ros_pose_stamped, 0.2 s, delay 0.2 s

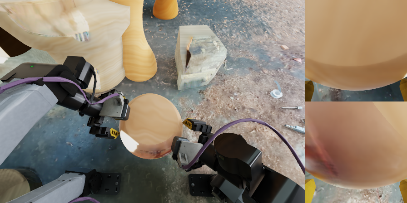R 146 -91 141, 56 56 -61, 81 -22 54, 93. L 205 121 169, -3 -56 -83, -99 10 -4, 93. Camera 58 4 571, 47 1 -88, 2 -100 -1
right_pose: {position: {x: 0.1464, y: -0.0912, z: 0.1414}, orientation: {x: -0.646, y: -0.624, z: -0.439, w: 0.005}}
right_gripper: {position: 0.0930}
left_pose: {position: {x: 0.2050, y: 0.1213, z: 0.1687}, orientation: {x: 0.635, y: -0.715, z: 0.210, w: 0.205}}
left_gripper: {position: 0.0930}

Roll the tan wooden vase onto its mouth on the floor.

right_pose: {position: {x: 0.1405, y: -0.1333, z: 0.1584}, orientation: {x: -0.668, y: -0.590, z: -0.454, w: -0.002}}
left_pose: {position: {x: 0.2067, y: 0.1621, z: 0.1860}, orientation: {x: 0.705, y: -0.631, z: 0.246, w: 0.209}}
